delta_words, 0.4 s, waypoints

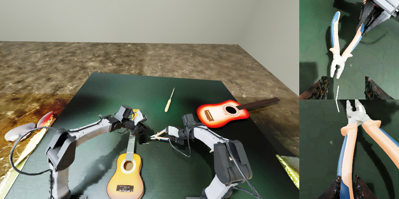R 140 784 415, -61 77 17, 10 -14 98, 17. L -21 712 433, 83 56 3, 23 -30 -93, 42. Camera 857, 0 71 70, 100 -1 0

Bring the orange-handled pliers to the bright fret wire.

R right 20 down 41 near 1 tipnear 10 ccw 5 tipleft 16 close 17 L left 67 up 23 near 36 tipnear 2 cw 1 tipleft 2 close 1
